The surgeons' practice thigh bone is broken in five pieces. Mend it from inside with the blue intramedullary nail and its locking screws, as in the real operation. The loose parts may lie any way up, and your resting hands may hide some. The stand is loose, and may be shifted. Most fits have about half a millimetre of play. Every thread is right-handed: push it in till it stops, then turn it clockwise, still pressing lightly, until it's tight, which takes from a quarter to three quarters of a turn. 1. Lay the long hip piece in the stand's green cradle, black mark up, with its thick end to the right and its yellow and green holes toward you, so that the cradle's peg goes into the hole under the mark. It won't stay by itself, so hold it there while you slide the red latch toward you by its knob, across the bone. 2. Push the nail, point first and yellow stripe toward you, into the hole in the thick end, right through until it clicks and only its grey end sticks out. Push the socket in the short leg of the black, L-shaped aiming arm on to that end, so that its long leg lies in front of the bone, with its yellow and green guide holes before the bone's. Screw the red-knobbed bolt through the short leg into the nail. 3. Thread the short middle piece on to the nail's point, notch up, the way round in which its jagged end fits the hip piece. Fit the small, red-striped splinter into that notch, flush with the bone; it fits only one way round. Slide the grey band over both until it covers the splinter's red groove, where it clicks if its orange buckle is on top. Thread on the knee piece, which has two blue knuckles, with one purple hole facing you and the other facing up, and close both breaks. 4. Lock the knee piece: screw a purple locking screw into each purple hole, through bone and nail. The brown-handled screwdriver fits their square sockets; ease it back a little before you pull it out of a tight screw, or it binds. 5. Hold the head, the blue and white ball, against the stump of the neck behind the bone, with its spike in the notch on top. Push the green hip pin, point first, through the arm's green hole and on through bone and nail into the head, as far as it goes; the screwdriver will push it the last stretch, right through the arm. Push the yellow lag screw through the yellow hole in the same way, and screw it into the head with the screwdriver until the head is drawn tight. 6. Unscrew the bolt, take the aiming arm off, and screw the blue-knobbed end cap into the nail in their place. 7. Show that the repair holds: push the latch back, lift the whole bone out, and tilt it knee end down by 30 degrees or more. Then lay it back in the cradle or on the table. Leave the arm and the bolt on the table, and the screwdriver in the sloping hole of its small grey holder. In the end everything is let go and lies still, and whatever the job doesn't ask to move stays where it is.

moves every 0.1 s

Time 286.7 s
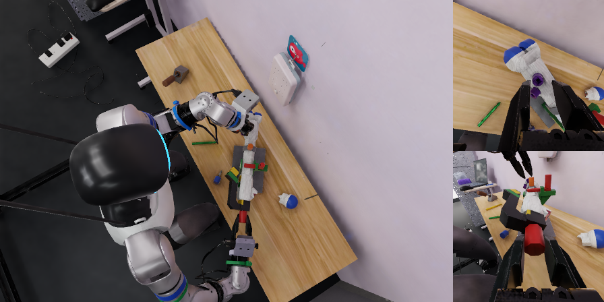C575 R512743269508515599599507491022e480704218 L517733334544588517571477434028e458708325

L502505501
L502507501
L502509501
L502509501
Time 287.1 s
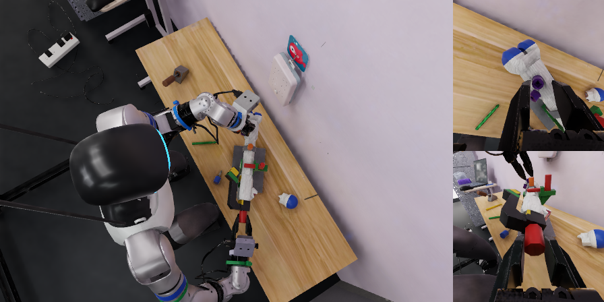C575 R512743269508515599599507491022e480704218 L518735334545588517571476434028e457708325

L503509501
L502506500
L501504500
L501501500500500500495
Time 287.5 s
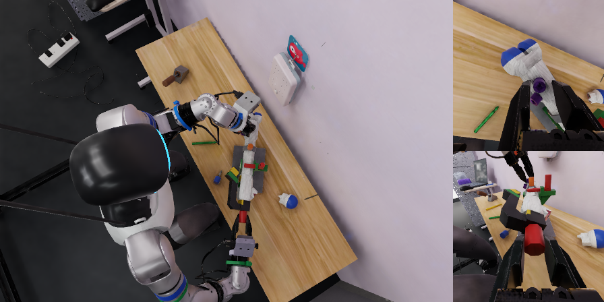C575 R512743269508515599599507491022e480704218 L518737335544588517571477434027e457708325

L500501500500500500495
L500501500500500500493
L500501500500500500493
L500501500500500500493
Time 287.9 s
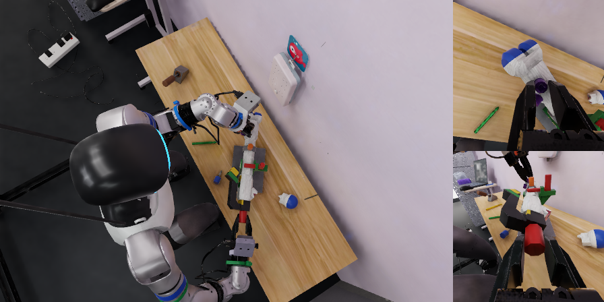C575 R512743269508515599599507491022e480704218 L518737335544588517571477434018e457708325

L500500499499500500493
L500500499499500500493
L500501499499500500494
L500501499500500500495
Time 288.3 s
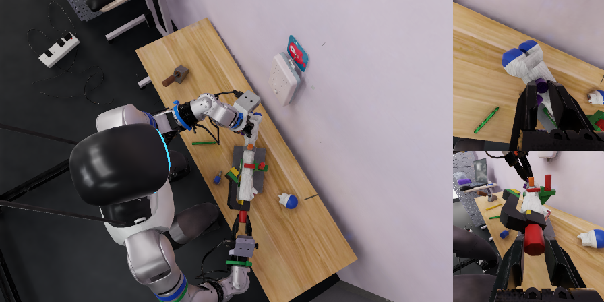C575 R512743269508515599599507491022e480704218 L518737335545588517571477434016e457708325

L500501499500500500506
L500501499505515500500
L500501499511530499500
L499501499515541499500
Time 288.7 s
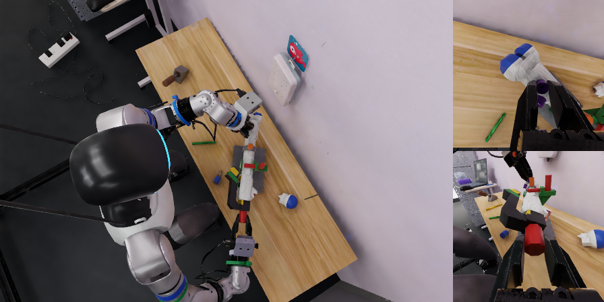C575 R512743269508515599599507491022e480704218 L518736335550586514555481419015e456706330

L499502495515543500500
L499502495515543500500
L499503496516543499500
L498503496516544499500
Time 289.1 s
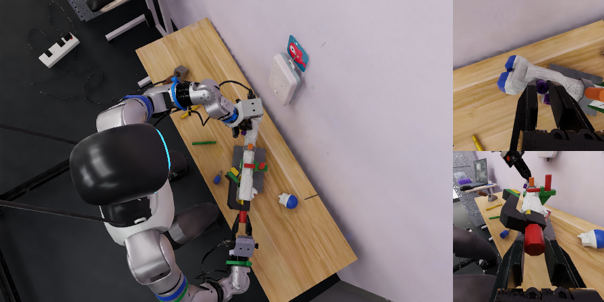C575 R512743269508515599599507491022e480704218 L519736335556583501507497400015e455698341

L497504498517543499500
L497505497516543500500
L497506498517543500500
L497505499517543499500
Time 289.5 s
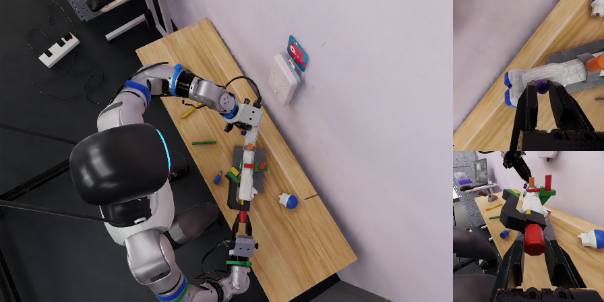C575 R512743269508515599599507491022e480704218 L519736334555583488456516411016e455687350

L497505500517543498500
L497505502517543498500
L498504503517543498500
L499504502517543498500
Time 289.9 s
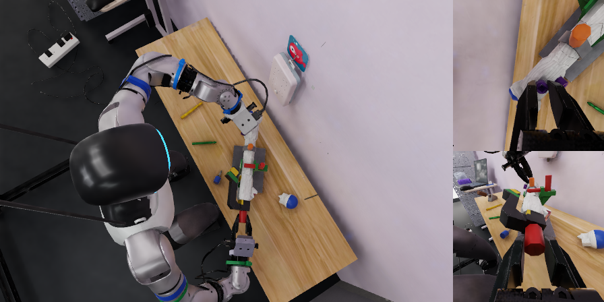C575 R512743269508514599599507491022e480704218 L518737334547585476419531450015e457680352

L499504503517542498500
L498505503517542498500
L499504504517542498500
L500504504512528498500
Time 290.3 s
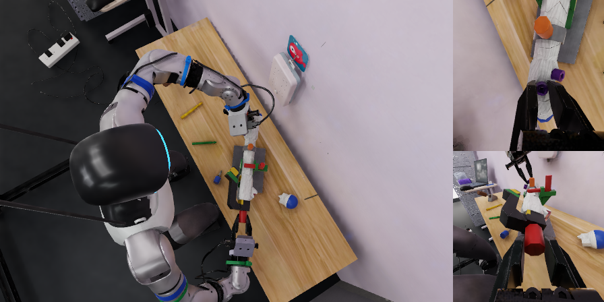C575 R512743269508514599599507491022e480704218 L518737333535588470407538501015e460678352

L500503505506512499500
L501503504
L502502504
L502502504
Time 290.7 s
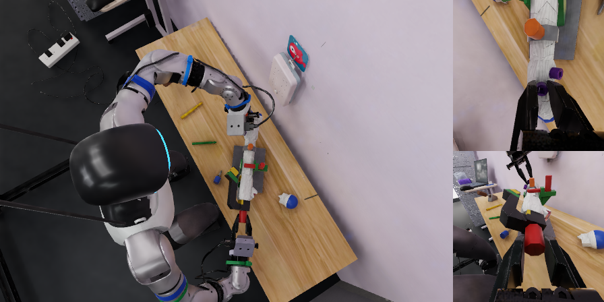C575 R512743269508514599599507491022e480704218 L518737333534589469408538509015e461678352

L502502504
L502502504
L502502504
L502502504
L502502504
L502502504
L502502504
L502502504
L501501502501499500514
L501499500500500500514
L500500500500500501509
